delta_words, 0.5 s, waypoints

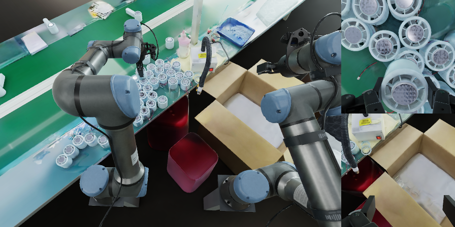R 381 591 497, 0 87 49, 100 2 -4, 87. L -171 891 758, 0 100 1, 18 1 -98, 56. Camera 1019, 0 88 48, 100 0 0

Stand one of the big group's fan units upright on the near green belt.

L left 170 down 8 away 34 ccw 3 close 40
